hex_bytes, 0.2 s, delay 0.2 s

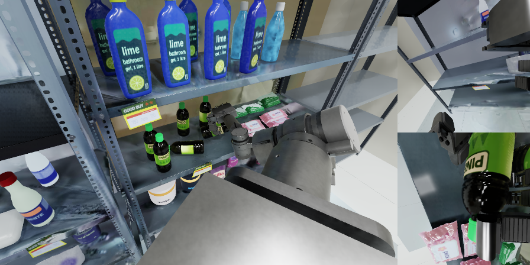R 112 579 793, 8 100 5, -32 7 -95, 63, tips -59 -55 144, -77 -130 143, -49 -141 138, -6 -89 62. L -586 705 -160, -88 45 14, 21 11 97, 129, tips -62 47 147, -95 192 126, -74 219 119, -11 105 32. Base. Head -59 38. Camera 655, 0 61 79, 100 0 0

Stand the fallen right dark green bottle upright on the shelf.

85481778392DA1F701E58800800800800800800800800800800800800800800800800800800000800800800800800800800800800800800800800800800800800
